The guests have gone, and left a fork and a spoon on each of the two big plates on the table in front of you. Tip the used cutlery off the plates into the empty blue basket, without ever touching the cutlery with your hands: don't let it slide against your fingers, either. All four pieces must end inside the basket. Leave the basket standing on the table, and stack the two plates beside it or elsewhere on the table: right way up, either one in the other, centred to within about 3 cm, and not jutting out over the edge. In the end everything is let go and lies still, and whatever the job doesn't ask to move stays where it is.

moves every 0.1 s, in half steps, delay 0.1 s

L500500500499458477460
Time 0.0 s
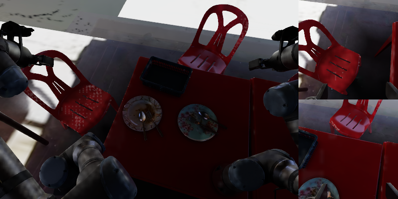C561 R615649369502589546600499497088 L393644371502588548600501496088

L500500500499416453460
L500500500497376432460
L500500500498350417490
L500500500498338411460
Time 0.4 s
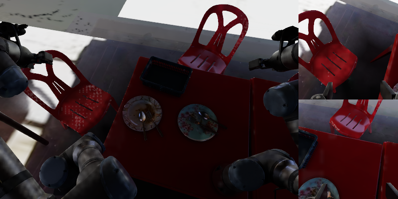C561 R615649369502589546600499497088 L393644370502588548593481531059

L500500500498330406476
L500500500497366426488
L500500500498402445488
L500500500499436464500
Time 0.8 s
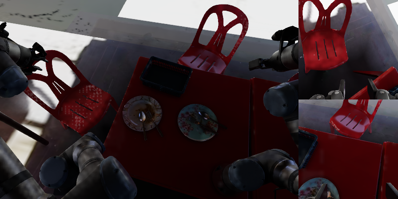C561 R615649369502589546600499497088 L393645370502588548551458575035

L500500500499464481500
L500498500500482489500
L500498500500492496500
hold
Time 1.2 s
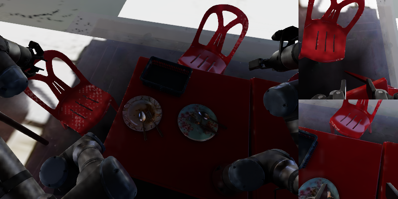C561 R615649369502589546600499497088 L393645370502588548535454582035

L501502504499498496500
L508510514495498491500
L515524528488496479500
L527542547479492467500
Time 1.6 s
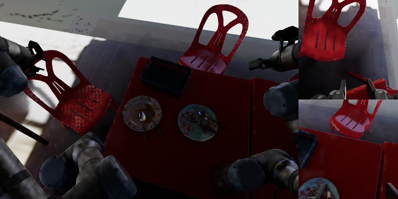C561 R615649369502589546600499497088 L394645371503588547532455583035

L541560568467488455500
L559582585455484445500
L578604596443480436500
L599626605429476433500
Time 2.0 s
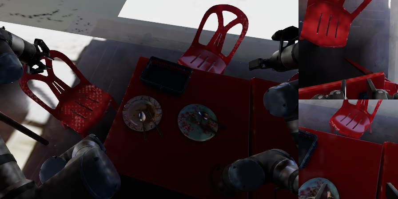C561 R615649369502589546600499497088 L399653380519592535519462591035

L621646607414472435500
L643666603401468440500
L665684595390468448500
L634648568413476465500
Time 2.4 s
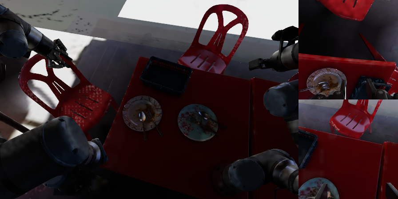C561 R615649369502589546600499497088 L411668391540591510502489599035

L646658555408476473500
L658670542401478483500
L679690529391478489500
L644652517412484495500
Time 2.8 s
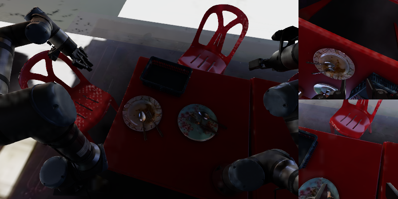C561 R615649369502589546600499497088 L429688399553582479492530595035

L652660503409486503500
L652662488409488509500
L660670474407488515500
L657670463409490520500
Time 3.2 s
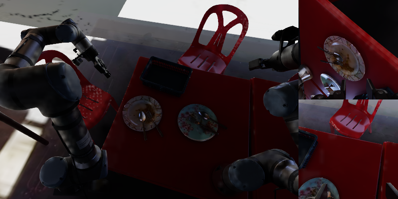C561 R615649369502589546600499497088 L450710400555566450484568572035

L642656456418494521500
L618630456431496520500
L587596464450500515500
L554562475468500510500
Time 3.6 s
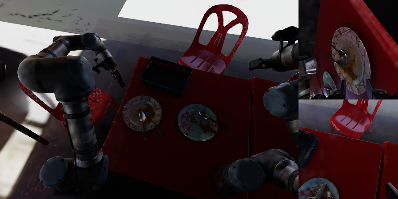C561 R615649369502589546600499497088 L466728395552551432475586545035

L533536485483502507500
L516520492491502504500
L509510496
L504506499
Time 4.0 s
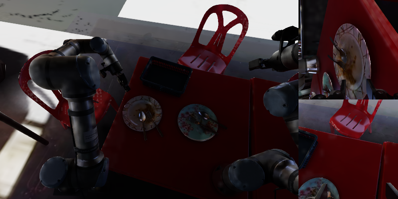C561 R615649369502589546600499497088 L470732393551547428473588539035

L502504499
hold
hold
hold
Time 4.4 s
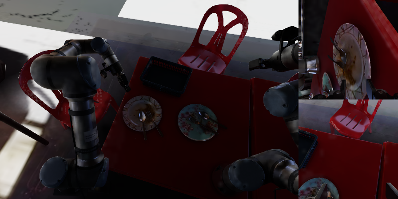C561 R615649369502589546600499497088 L470732393550547427473588538035

hold
hold
L504516494
L509550486
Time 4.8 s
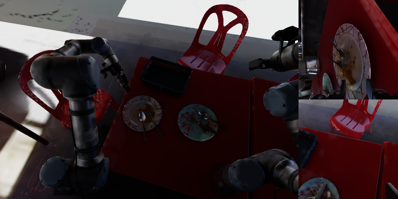C561 R615649369502589546600499497088 L470732393550547427473588538035

L514568482
L512560482
L510544487
L505526492
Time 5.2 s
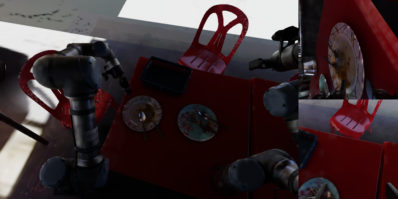C561 R615649369502589546600499497088 L471739392550547427473588539035

L502512495
L501506497
L501504497
hold
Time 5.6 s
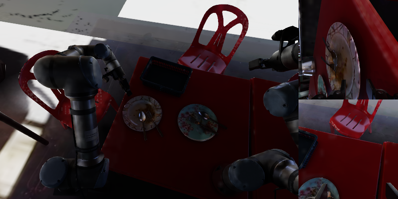C561 R615649369502589546600499497088 L472741391550547427473588539035

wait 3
L500502500
hold
L501504502
L501506502
L500506500
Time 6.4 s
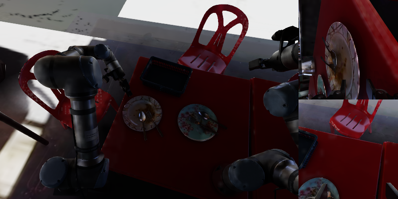C561 R615649369502589546600499497088 L472741391550547427473588538035

L501506502
L500506500
L500504500
L500506500
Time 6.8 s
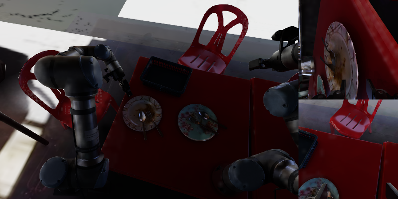C561 R615649369502589546600499497088 L472742391550547427473588538035

L500506500
L500506500
L500506500
L500506500
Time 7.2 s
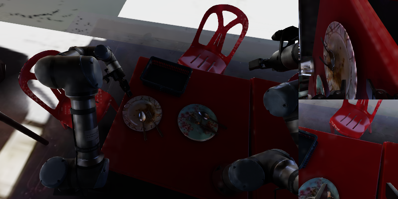C561 R615649369502589546600499497088 L472743391550547427473588538035

L500504500
L500506500
L500506500
L500504500
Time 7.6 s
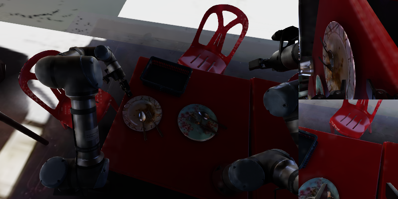C561 R615649369502589546600499497088 L472744391550547427473588538035

L500504500
L500504500
L500500500
hold
L500498500
L498496501
L498494501
L498492501
L496490501
L496492501
L497492503
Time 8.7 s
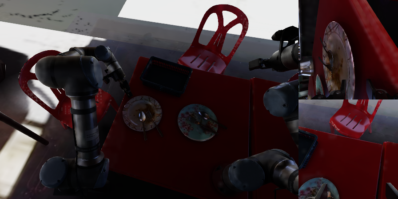C561 R615649369502589546600499497088 L472744391550546427473589538035

L497492503
L500490500
L505488496
L506486493
L506490493
L507492495
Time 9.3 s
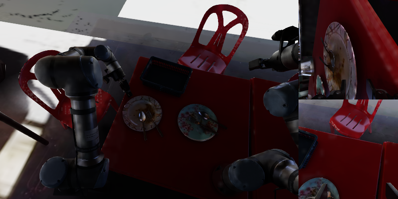C561 R615649369502589546600499497088 L472743390550547427473588538035

L503494497
L502496499
hold
hold
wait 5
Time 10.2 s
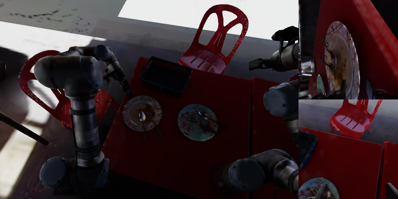C561 R615649369502589546600499497088 L473742390550547427473588538035

hold
L506502489
L514504480
L514504482
L518506476
L520508473
L517506476
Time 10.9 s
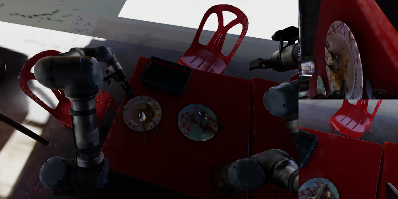C561 R615649369502589546600499497088 L475742387550547427473588538035

L515506479
L514506480
L509504486
L507502491
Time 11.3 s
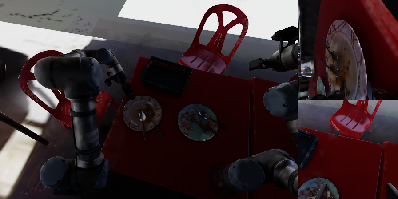C561 R615649369502589546600499497088 L476743385550547427473588538035

L504502494502500499465
L501500497502500499465
L502498499502500499465
L500496500
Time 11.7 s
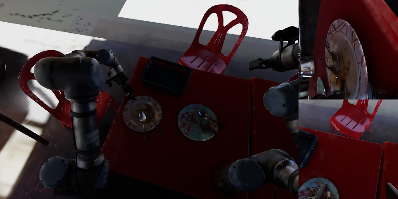C561 R615649369502589546600499497088 L477743384550547427473588538029

L500488500494500496477
L500480500488500492493
L500462500477500485494
L501450502468500478494
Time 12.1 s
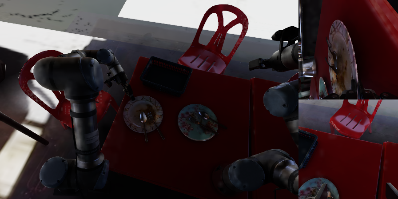C561 R615649369502589546600499497088 L477741383551544426475590536005

L499432503462498474495
L499420503459498471496
L499408503461498472497
L499402503465500475497
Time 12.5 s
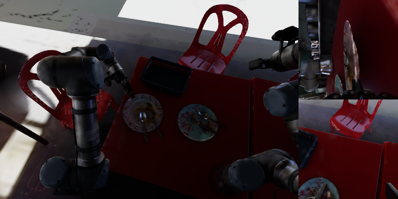C561 R615649369502589546600499497088 L477734383555529421484596523003

L497404520476484482497
L496408538484466487497
L495414553491452493497
L493414565496442495497
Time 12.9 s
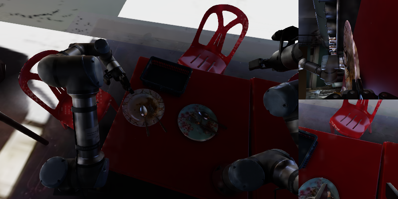C561 R615649369502589546600499497088 L477721386563514423491599511003

L494436552499452498497
L496456538499466498497
L496474523500480500497
L496488512500490500497
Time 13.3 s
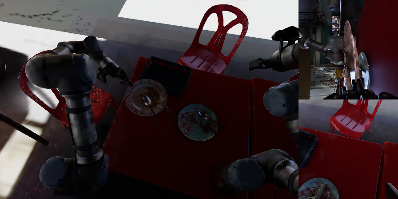C561 R615649369502589546600499497088 L477714392576513436490599508003

L498494507
L497498503
hold
hold
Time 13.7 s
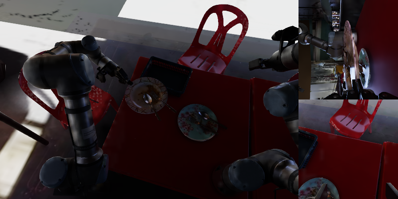C561 R615649369502589546600499497088 L476713392578513438490599508003

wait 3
L502508516501494502497
L506524564501474504497
L504540632501448504497
L493552698500422504497
L476554741500406500497
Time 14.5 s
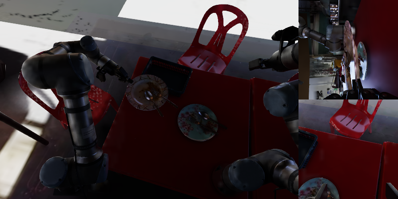C561 R615649369502589546600499497088 L477715399583514446488599508003

L457544748499404496497
L453530711500420494497
L458518647500444494497
L473510590499466496497
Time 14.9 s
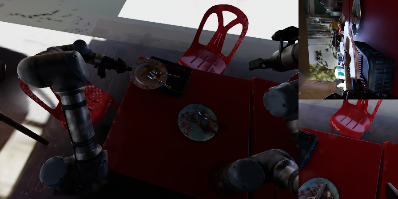C561 R615649369502589546600499497088 L473721430598514483486599503003

L484506547499482498497
L492506523499490498497
L497504510
L498504505
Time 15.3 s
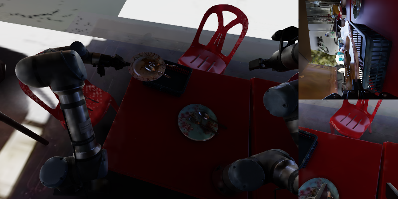C561 R615649369502589546600499497088 L471721435599513491487599502003

hold
hold
hold
hold
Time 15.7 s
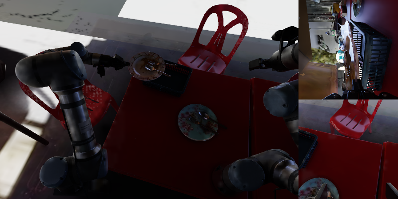C561 R615649369502589546600499497088 L471722436599512492488599501003

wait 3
L503480497506502515497
L504460499511502528497
L509440496516500541497
L513426495520500550497
L519422495521498554497
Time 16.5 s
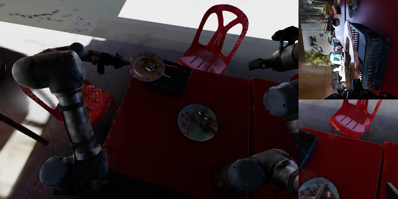C561 R615649369502589546600499497088 L471718435597524491476597506003

L523420493522498556497
L527424492521498554497
L531426490522498551497
L532428490521498548497
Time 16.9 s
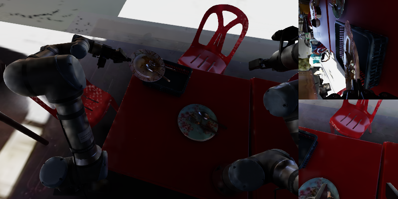C561 R615649369502589546600499497088 L473710434590544494457589513003

L536430488520498546497
L538428487519498544497
L542428486519498542497
L542430486518500540497
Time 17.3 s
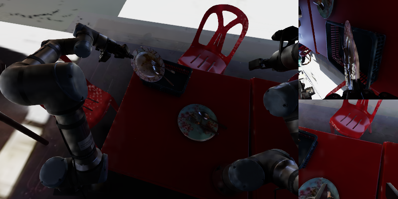C561 R615649369502589546600499497088 L478701432578563499439576520003

L540430487518500540497
L531432490517500538497
L519434495517500538497
L504436500516500537497
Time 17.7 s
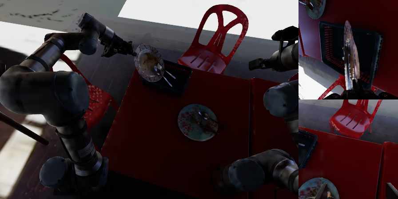C561 R615649369502589546600499497088 L482695431568574502428565524003

L490436506516498537497
L476434511516498535497
L465434516514498531497
L460428518513500529497
